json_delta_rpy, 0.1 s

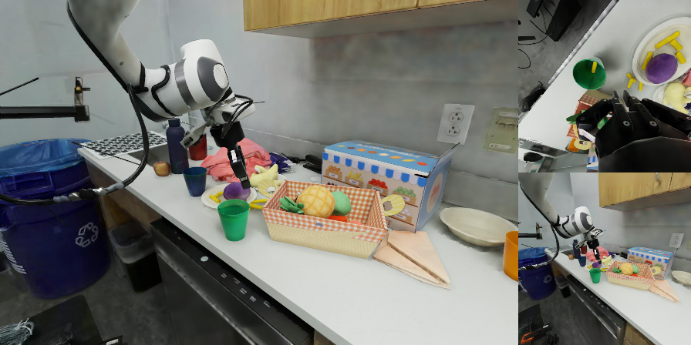R 586 154 116, 20 -18 -96, 63 78 -2, 20. Camera 175 -345 403, 63 68 -38, 73 -68 -2

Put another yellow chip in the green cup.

{"arm": {"position": {"x": 7.9, "y": 4.9, "z": -8.2}, "rotation": {"roll": -1.0, "pitch": -1.5, "yaw": -0.3}, "grip": 0.32}}
